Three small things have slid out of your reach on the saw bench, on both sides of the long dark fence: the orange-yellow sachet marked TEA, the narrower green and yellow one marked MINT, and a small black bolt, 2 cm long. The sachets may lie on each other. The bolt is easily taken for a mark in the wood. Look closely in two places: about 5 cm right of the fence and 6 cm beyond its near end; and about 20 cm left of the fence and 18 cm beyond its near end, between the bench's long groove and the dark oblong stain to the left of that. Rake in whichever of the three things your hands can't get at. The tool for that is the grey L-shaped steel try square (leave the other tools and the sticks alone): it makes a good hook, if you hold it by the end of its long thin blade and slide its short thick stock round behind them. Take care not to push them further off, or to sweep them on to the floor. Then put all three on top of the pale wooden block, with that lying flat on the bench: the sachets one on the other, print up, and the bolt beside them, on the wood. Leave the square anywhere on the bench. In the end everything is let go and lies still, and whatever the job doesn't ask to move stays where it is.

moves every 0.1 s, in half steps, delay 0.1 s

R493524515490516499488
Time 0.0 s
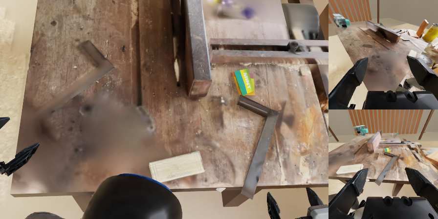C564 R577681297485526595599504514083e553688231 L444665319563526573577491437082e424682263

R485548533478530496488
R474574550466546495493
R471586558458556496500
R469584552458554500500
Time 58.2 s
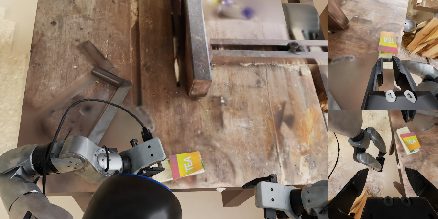C564 R557691288434575503506501600082e577641246 L513701314573565523531498405017e439677304

L506508503e507516493
L503496506
L501494508
L503494506
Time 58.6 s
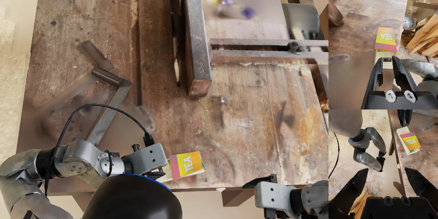C564 R557691288434575503506501600082e577641246 L513704313572566522531499405017e440679302

L503494506
L504496504
L502496502
L502496502
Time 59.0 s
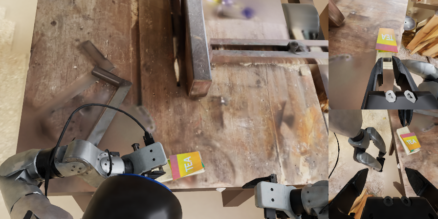C564 R557691288434575503506501600082e577641246 L514704314572565523531499405017e440679302

hold
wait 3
L500512500
L500526500
L500534500
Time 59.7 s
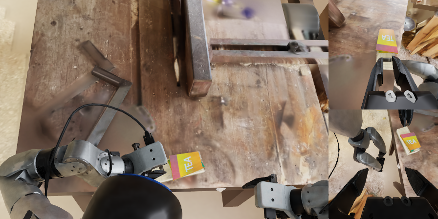C564 R557691288434575503506501600082e577641246 L514704314573565523531499405017e440680302

L500536500
L500522500
L500512498
L500504496500502500516
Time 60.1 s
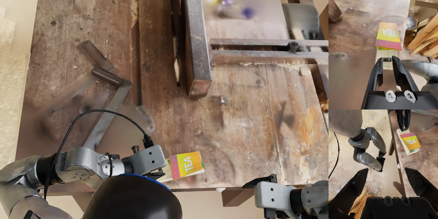C564 R557691288434575503506501600082e577641246 L514709314573565524532499405017e439682299

L500504496500502500516
L500504496500502500512
L498504496
L498504496
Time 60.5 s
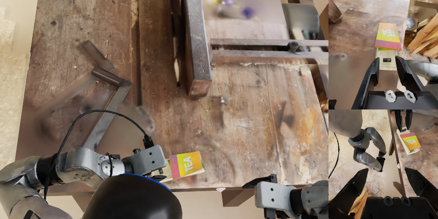C564 R557691288434575503506501600082e577641246 L514709314573564524531499405031e439682299

hold
hold
hold
hold
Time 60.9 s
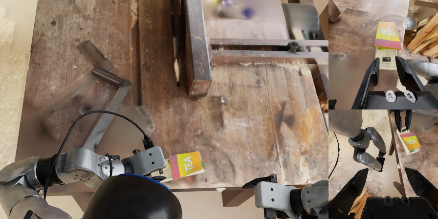C564 R557691288434575503506501600082e577641246 L514710314573564523531499405031e439681299

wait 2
L494472501
L488442501
L448430500
L412436498
L396448501
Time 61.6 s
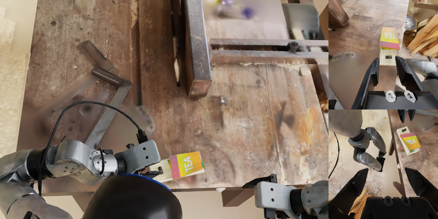C564 R557691288434575503506501600082e577641246 L507702315571566524532500405031e434676299

L409446502501504492500
L425450512507502491540e445464413
L436450525513502493540e468486427
L450458526514500495536
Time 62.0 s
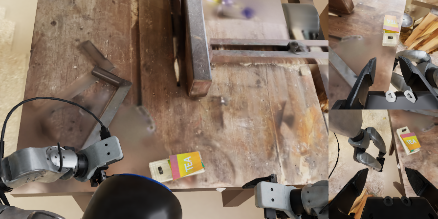C564 R557691288434575503506501600082e577641246 L490697312572566519531494405055e420665284

L456472524510498499517
L474482520506496499506
L485490515
L493496509
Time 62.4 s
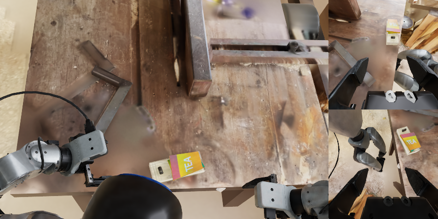C564 R557691288434575503506501600082e577641246 L484692314574564521529498404081e418665278

L493500507
L493502507
L493502507
L496500506
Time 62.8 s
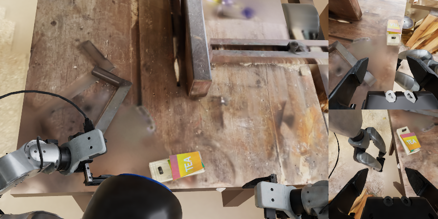C564 R557691288434575503506501600082e577641246 L484692315574564522530498405081e418665278

hold
hold
hold
hold
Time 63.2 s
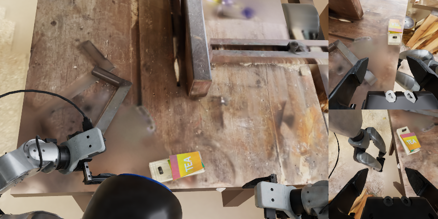C564 R557691288434575503506501600082e577641246 L483692315573564523531498405081e418665278

hold
hold
hold
hold
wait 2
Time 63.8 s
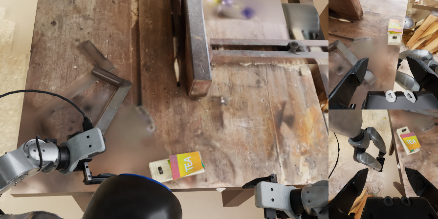C564 R557691288434575503506501600082e577641246 L483692315573564523531498405081e418665278

hold
hold
hold
hold
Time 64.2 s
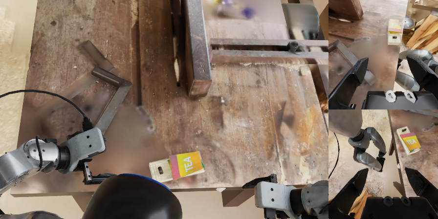C564 R557691288434575503506501600082e577641246 L483692315573564523531498405081e418665278

hold
hold
hold
hold
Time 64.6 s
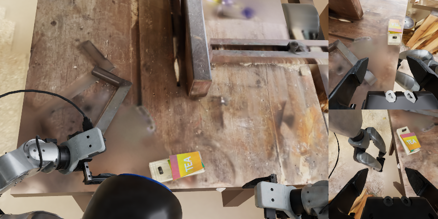C564 R557691288434575503506501600082e577641246 L483692315573564523531498405081e418665278

done
